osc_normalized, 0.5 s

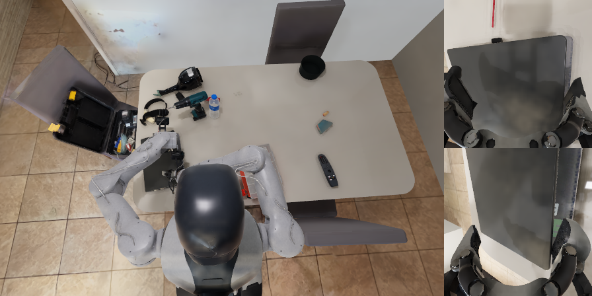R 324 223 80, 35 53 -78, 10 -84 -53, 101. L 526 269 64, 38 24 -89, 5 -97 -24, 121. Camera 55 -39 1241, 32 -1 -95, -5 -100 -1

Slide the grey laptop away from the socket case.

[-0.025, 0.201, 0.002, -0.002, 0.000, 0.001, -0.66, -0.040, 0.207, 0.001, 0.000, 0.020, 0.064, -0.97]
